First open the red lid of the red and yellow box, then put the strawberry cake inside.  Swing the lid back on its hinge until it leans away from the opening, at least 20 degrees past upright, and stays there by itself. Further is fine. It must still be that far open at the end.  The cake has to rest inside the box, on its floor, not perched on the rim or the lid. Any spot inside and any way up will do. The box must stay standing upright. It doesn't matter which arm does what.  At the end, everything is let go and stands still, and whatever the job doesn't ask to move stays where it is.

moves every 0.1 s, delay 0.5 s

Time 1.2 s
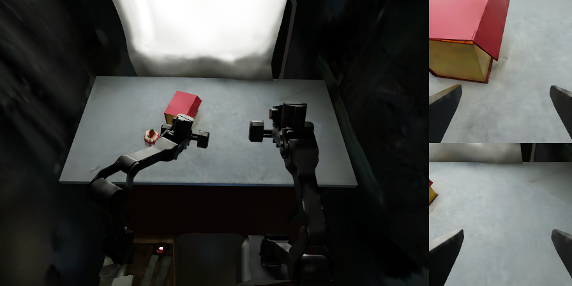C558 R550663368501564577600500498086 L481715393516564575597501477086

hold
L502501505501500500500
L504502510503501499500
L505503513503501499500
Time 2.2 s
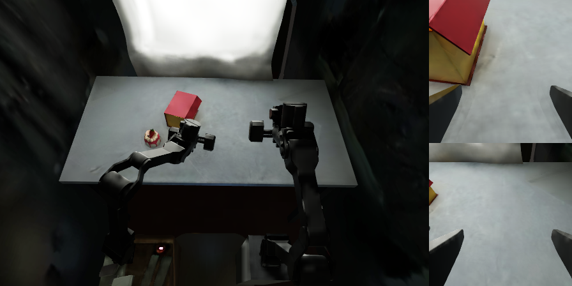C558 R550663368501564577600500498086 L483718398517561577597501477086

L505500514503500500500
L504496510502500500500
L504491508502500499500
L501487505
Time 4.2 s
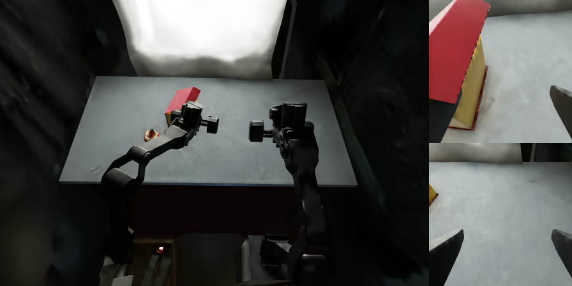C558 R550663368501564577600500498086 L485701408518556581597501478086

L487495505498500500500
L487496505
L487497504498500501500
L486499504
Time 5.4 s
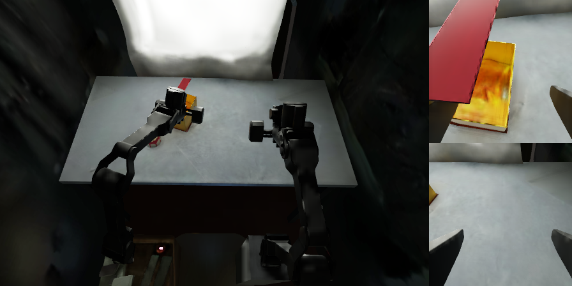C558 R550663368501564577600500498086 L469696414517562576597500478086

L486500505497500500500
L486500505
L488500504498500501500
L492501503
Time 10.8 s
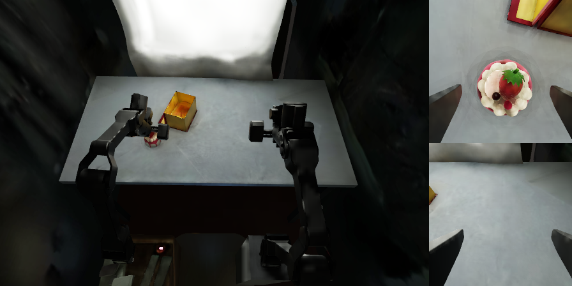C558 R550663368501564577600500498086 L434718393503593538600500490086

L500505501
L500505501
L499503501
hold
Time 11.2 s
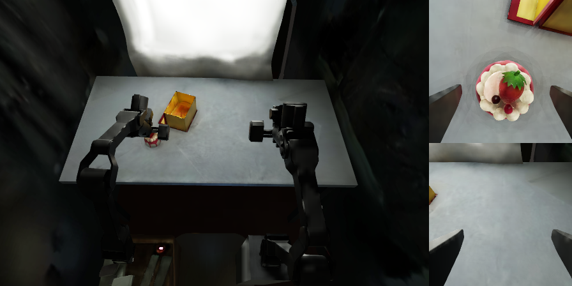C558 R550663368501564577600500498086 L434719394503593538600500490086

hold
hold
L500501500500500500495
L500501500501500500495
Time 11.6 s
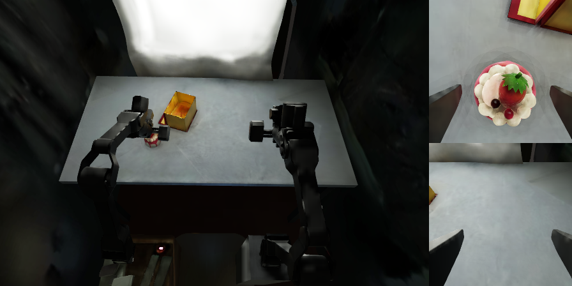C558 R550663368501564577600500498086 L434721394503593538600500490086

L500502500500500500490
L500501500500500500490
L500499500500500500495
L500501500500500500490
L500500500500500500490
L500501500500500500490
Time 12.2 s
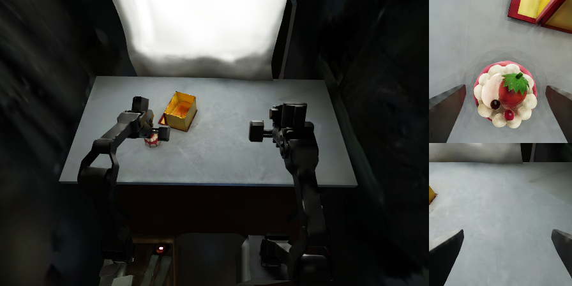C558 R550663368501564577600500498086 L434721394503592538600500490079

L500495500500500500490
L500489500500500500490
L501486501500499500490
L502485501501498499490
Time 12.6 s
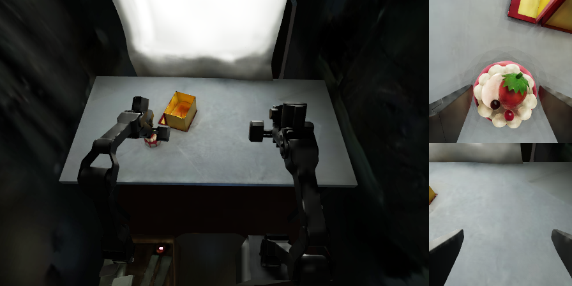C558 R550663368501564577600500498086 L434721394503592538600500490058

L502486501501497498495
L502485501500496498490
L502485501500496498495
L502485501500495498495
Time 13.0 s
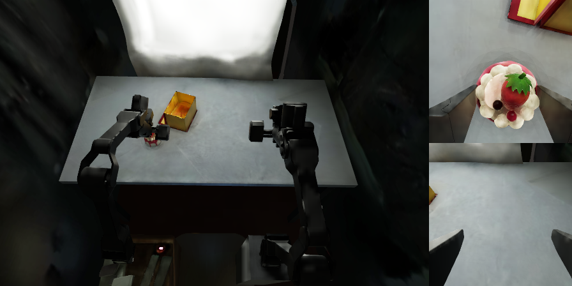C558 R550663368501564577600500498086 L434718394503593538600500491054

L503486501500495498495
L502485501500495498505
L502485501500496498500
L502485500500496498500
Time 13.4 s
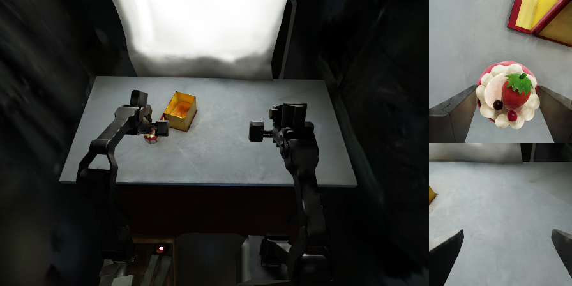C558 R550663368501564577600500498086 L435712395504592538600498497053

L503486500500496498500
L502486501500495497500
L502485501500495497500
L502486501500495498500
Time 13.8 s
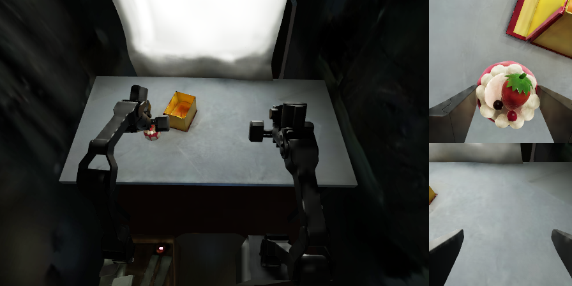C558 R550663368501564577600500498086 L436707395503593538600495502053

L502486501500496498500
L502487501500496498500
L502486500500495498500
L502486501500495498500
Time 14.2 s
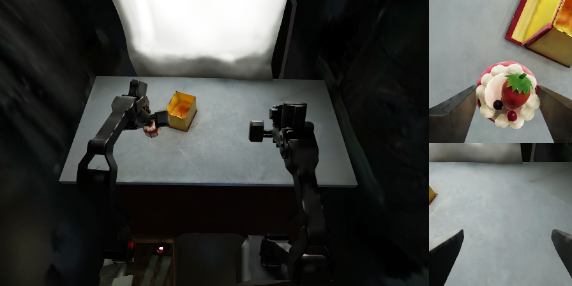C558 R550663368501564577600500498086 L437701395504593538599492510053

L501492501
L501498500
hold
hold
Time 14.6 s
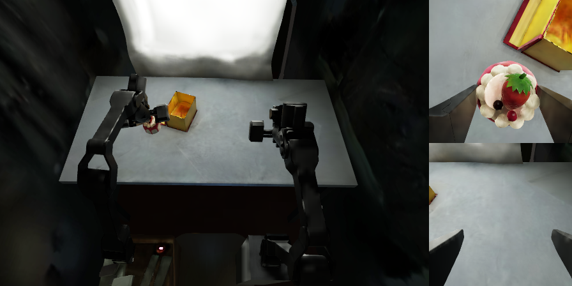C558 R550663368501564577600500498086 L437695396504592538598489516053

hold
hold
L502499506502499500500
L508497519505495501500
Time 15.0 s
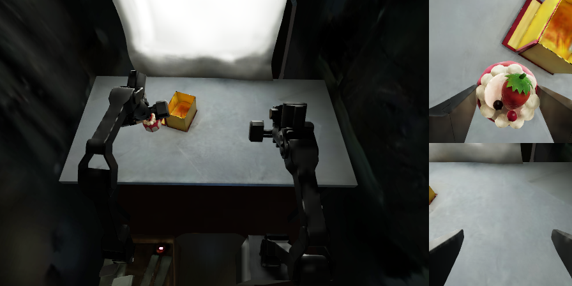C558 R550663368501564577600500498086 L438694396504593538598489518053

L519493536510491501500
L530490548514487499500
L537488553517484497500
L541487550518484495500
L541489542517485494500
L536490531515488494500
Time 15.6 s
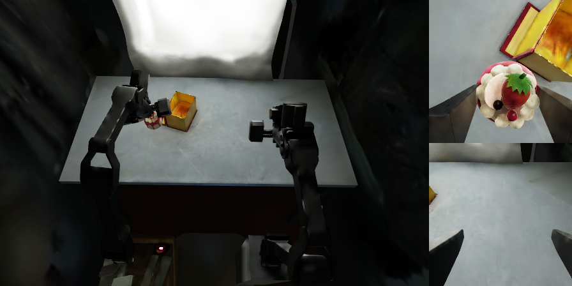C558 R550663368501564577600500498086 L443693405500589546596487525053

L524494519510492495500
L509497508504497498500
L501498502
hold
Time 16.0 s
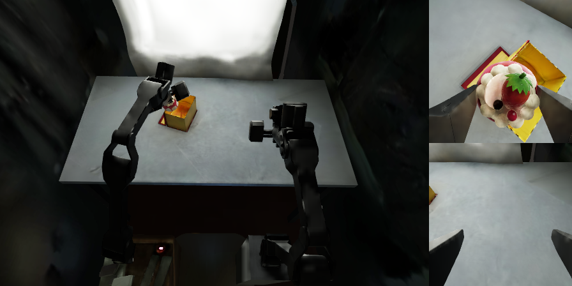C558 R550663368501564577600500498086 L460689423493576565588474540053

hold
hold
hold
L500506500499500500500
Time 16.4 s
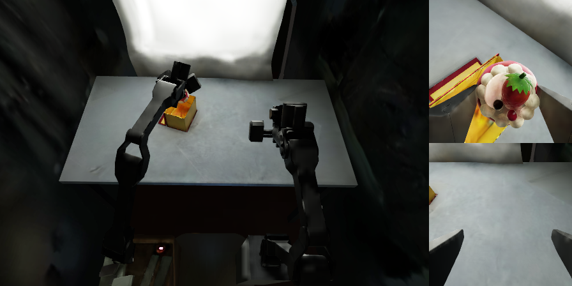C558 R550663368501564577600500498086 L464688426492572569585469542053

L501512500498500500500
L501515501497500501500
L501515502
L501513502498500500500
L501513502
L500508501
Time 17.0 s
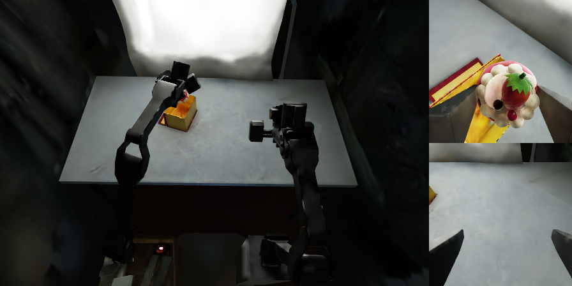C558 R550663368501564577600500498086 L464690426492573568585470542053

L501508501499500500500
L500509501
L501508502499500501500
L500509502
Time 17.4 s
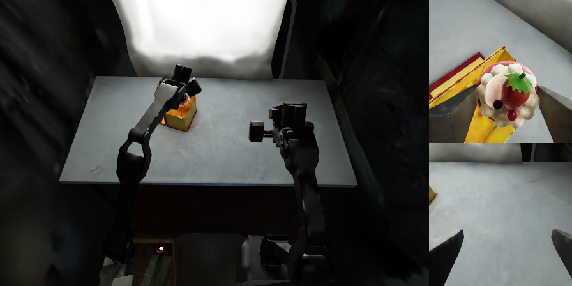C558 R550663368501564577600500498086 L464696427492575566586472543053

L501507501
L500507501499500500500
L500506501
L501505501
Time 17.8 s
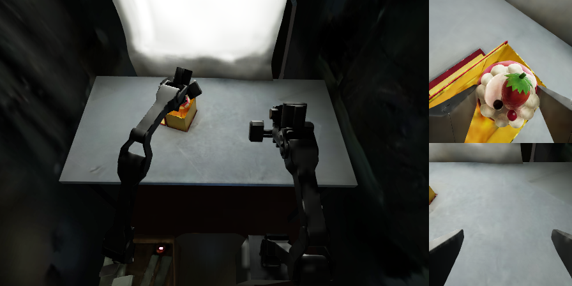C558 R550663368501564577600500498086 L465700427491576565586473544053

L501506501
L501505501
L501504501499500500500
L501504500
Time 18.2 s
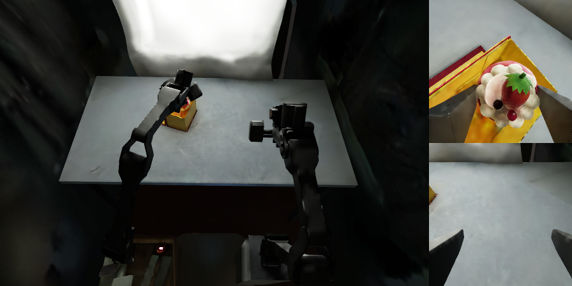C558 R550663368501564577600500498086 L465702428491576564586474544053

L501503500
L500504501
L500504501
L500505501
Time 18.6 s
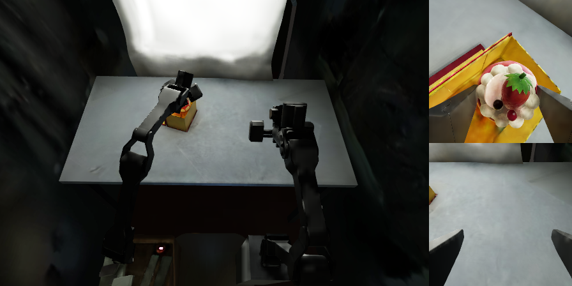C558 R550663368501564577600500498086 L465704428491577564586474544053

L500505501499500500500
L501504501
L500504501
L500502500
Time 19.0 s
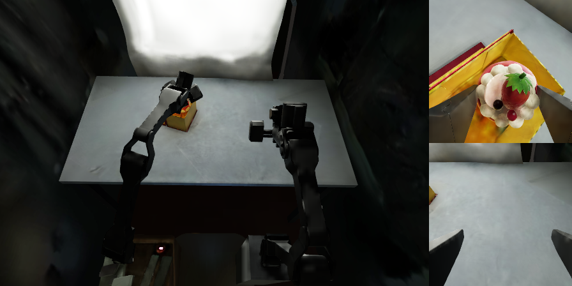C558 R550663368501564577600500498086 L465706428490577563586475544053

hold
hold
hold
hold
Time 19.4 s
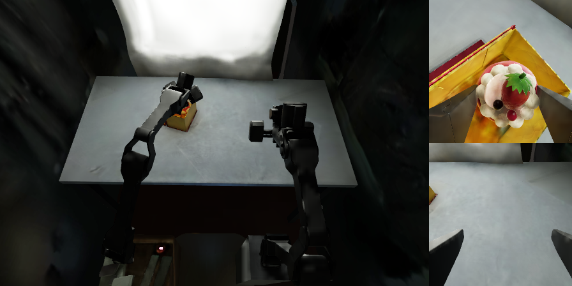C558 R550663368501564577600500498086 L465708428490578562586475544053

L500501500499500500522
L501501500500500500522
L501501500500500500513
L500502500
hold
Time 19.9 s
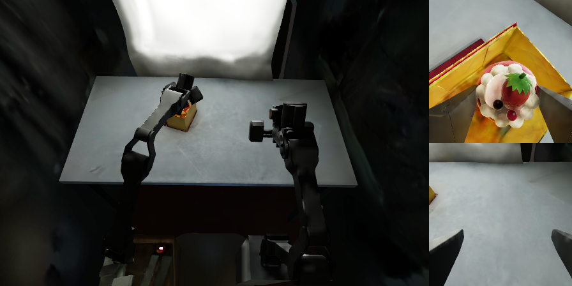C558 R550663368501564577600500498086 L465708428490578562586475544053

hold
L500496500
L500490500502500499500
L500486500
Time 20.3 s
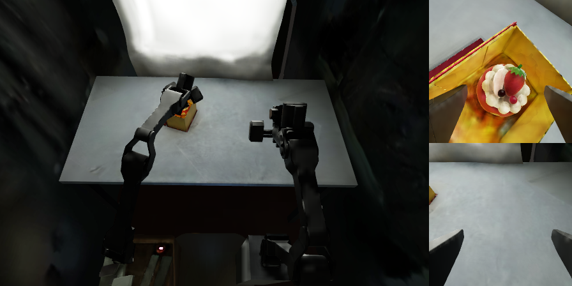C558 R550663368501564577600500498086 L465708428490578562586475544074

L500487500502500500500
L500485500
L499486500502500499500
L500486498
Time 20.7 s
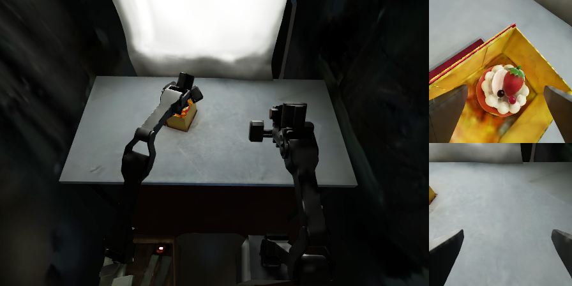C558 R550663368501564577600500498086 L465706428491577563586474544074

L501487497502500500500
L501487496
L501487495
L501487494500500500505
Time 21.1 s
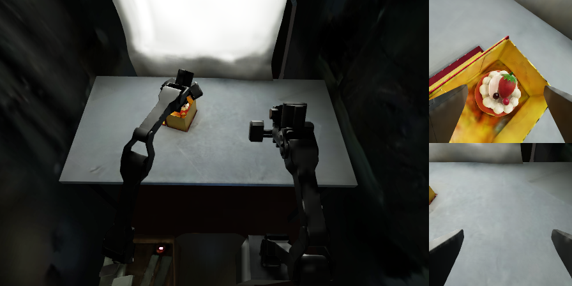C558 R550663368501564577600500498086 L465701428491576565586473544074

L500487493500500500505
L501488493500500499506
L502489492
L502489492
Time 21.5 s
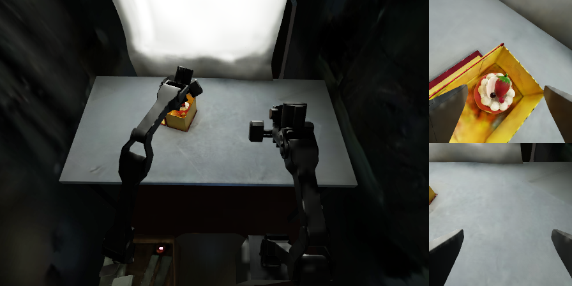C558 R550663368501564577600500498086 L465696427491575566586472543075

L502489492
L500489492500500501506
L501489492500500501506
L500493495
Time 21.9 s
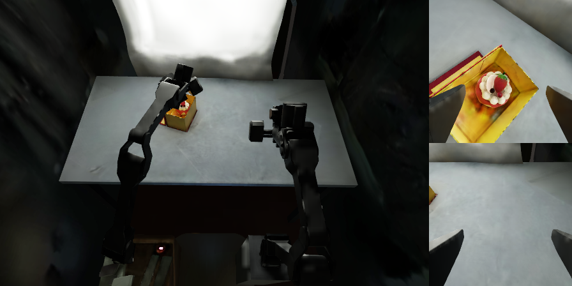C558 R550663368501564577600500498086 L466691425492575566586472543080

L500498499
hold
hold
hold
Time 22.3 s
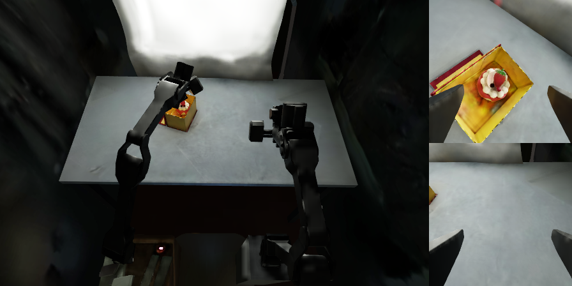C558 R550663368501564577600500498086 L466687422491575566586472543085

hold
hold
hold
hold
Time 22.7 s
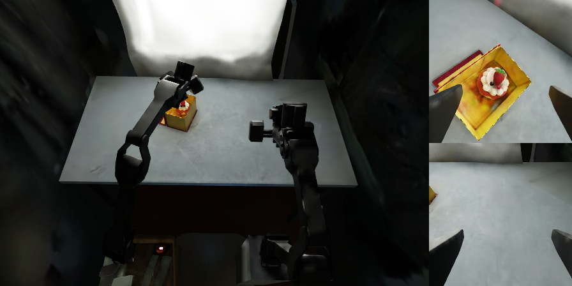C558 R550663368501564577600500498086 L467686421491575566586472543085

hold
hold
hold
hold
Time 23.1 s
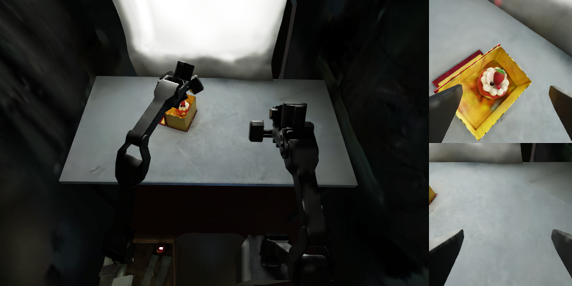C558 R550663368501564577600500498086 L467686421491575566586472543085

hold
hold
hold
hold
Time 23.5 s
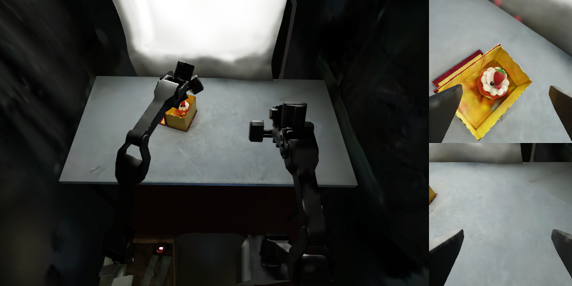C558 R550663368501564577600500498086 L467686421491575566586472543085

done
